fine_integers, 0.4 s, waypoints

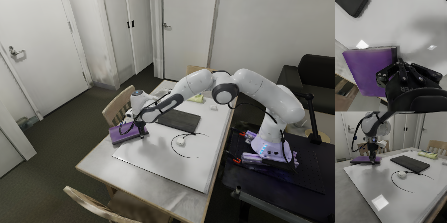R 737 221 24, 0 1 -100, -71 70 1, 0. Camera 221 918 884, 34 -72 -61, -91 -42 -1
73688,22144,2385,-12115,28952,173,16

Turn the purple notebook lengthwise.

73239,14016,2835,-12065,29072,64,0
